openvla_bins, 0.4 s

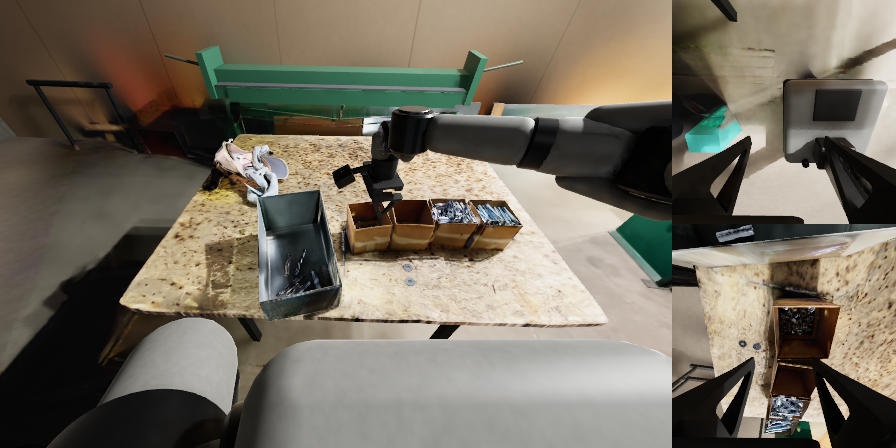R 101 -51 585, -1 68 73, -17 -72 67, 69. L -178 559 718, 0 59 81, 100 0 1, 89. Base. Camera 564, 0 -70 -71

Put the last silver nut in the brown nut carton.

147 148 79 126 130 128 255 128 128 128 128 128 128 252 128 128 128
